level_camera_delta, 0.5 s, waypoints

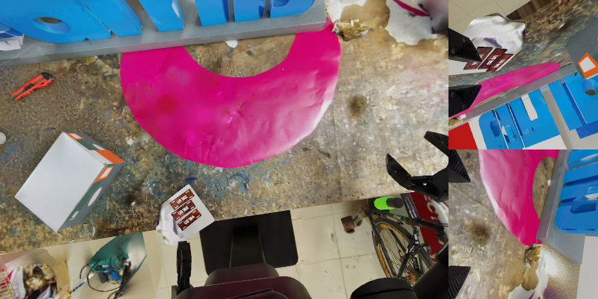R 403 693 28, -41 58 70, 87 0 50, 103. L -169 793 -281, -3 20 98, 42 -88 19, 32. Camera 852, -6 100 1, 100 6 0

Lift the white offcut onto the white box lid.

L504507476513489479499
